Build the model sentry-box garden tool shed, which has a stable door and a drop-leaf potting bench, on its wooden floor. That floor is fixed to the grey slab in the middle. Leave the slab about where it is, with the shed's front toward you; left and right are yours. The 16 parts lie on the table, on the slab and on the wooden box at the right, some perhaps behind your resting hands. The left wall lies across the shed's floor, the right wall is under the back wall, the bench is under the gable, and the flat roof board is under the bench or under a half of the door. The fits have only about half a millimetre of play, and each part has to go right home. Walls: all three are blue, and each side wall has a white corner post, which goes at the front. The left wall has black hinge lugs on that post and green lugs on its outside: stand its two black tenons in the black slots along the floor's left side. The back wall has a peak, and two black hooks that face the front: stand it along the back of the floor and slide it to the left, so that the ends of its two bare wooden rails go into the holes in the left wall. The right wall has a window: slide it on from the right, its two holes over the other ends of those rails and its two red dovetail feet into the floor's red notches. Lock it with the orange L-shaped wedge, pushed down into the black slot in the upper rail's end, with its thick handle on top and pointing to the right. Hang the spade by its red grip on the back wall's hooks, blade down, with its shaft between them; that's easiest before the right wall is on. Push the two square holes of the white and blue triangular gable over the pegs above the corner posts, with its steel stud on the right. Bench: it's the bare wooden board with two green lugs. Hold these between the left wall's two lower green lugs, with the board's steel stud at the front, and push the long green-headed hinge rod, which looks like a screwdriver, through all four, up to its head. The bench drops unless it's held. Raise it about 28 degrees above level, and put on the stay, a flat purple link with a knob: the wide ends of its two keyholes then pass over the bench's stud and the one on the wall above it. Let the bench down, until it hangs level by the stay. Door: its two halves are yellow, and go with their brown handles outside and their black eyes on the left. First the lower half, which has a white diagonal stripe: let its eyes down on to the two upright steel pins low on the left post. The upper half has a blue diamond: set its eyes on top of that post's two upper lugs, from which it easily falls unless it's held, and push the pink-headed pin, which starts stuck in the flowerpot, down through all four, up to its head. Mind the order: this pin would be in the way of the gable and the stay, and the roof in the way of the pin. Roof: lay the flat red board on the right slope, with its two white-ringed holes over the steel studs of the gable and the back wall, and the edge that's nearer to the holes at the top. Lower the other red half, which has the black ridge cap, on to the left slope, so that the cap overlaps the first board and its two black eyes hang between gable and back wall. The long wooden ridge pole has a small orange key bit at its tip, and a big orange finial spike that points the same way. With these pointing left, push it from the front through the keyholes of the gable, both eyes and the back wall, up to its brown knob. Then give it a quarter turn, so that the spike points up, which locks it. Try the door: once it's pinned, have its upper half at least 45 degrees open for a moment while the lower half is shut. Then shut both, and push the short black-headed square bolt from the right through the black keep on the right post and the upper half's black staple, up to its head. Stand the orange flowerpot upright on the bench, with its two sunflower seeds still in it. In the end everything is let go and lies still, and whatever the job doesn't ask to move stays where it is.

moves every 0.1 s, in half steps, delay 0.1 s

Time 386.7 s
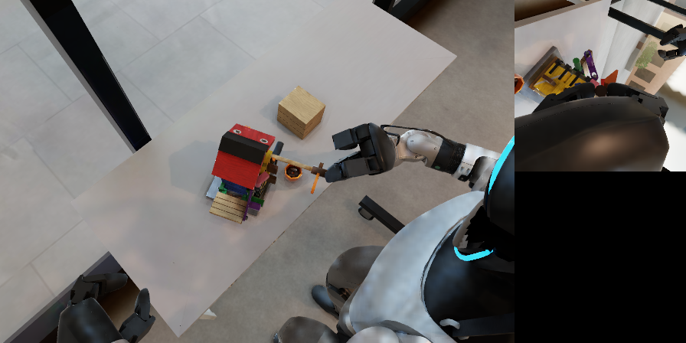C565 R533635306410533470485415450013e604633308 L454622257527566570411489545024e499583206

R492524494494500503492
R494520494
R497514497
R497508497497500500492
R497506497
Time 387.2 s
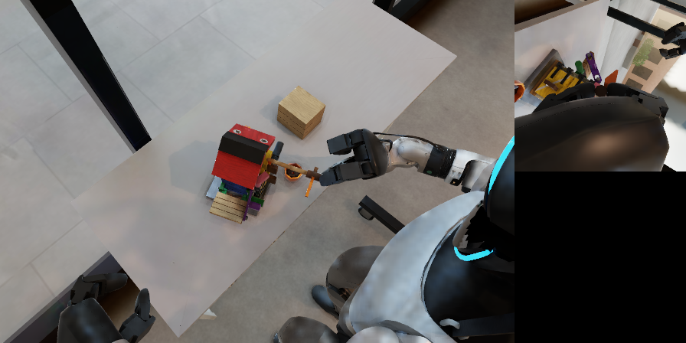C565 R531638306410531470486413452013e601635307 L454622257527566570411489545024e499583206

R500504497
R501504496
R501502496
R501502496
R503502497
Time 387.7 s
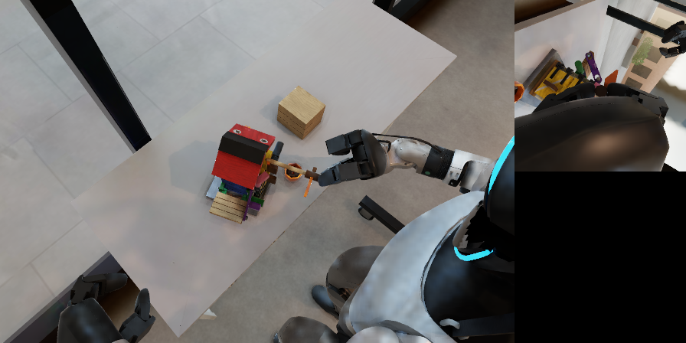C565 R531638306409530470487413453013e601635307 L454622257527566570411489545024e499583206

hold
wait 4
R496498501503502497492
R493496504507504496492
R487496507506502497492
R486498511
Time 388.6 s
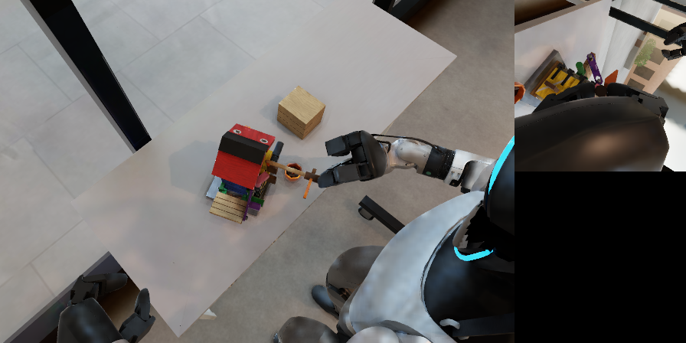C565 R531639306410532471485414451013e601635307 L454622257527566570411489545024e499583206

R487498510
R491502506
R491500503
R490500504
R490500504
